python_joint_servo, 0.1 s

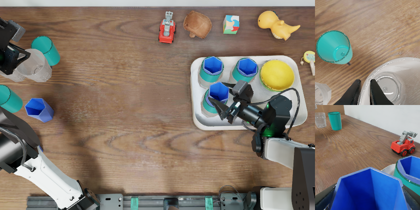R joints -4 90 18 54 -54 -13, 331 -142 149, 63 75 -18, 77 -64 0, 60. L joints 35 122 120 -75 37 66, 425 433 218, 49 -38 -79, -57 -82 4, 11. Camera 35 51 906, 32 -1 -95, -1 -100 1
right.servo_j([-0.070, 1.572, 0.319, 0.951, -0.934, -0.234])
right.gripper.move(0.060)
left.servo_j([0.604, 2.130, 2.091, -1.314, 0.638, 1.152])
left.gripper.move(0.011)

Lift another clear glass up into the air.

right.servo_j([-0.064, 1.578, 0.285, 0.968, -0.919, -0.232])
right.gripper.move(0.049)
left.servo_j([0.521, 2.032, 1.922, -1.273, 0.608, 1.186])
left.gripper.move(0.000)
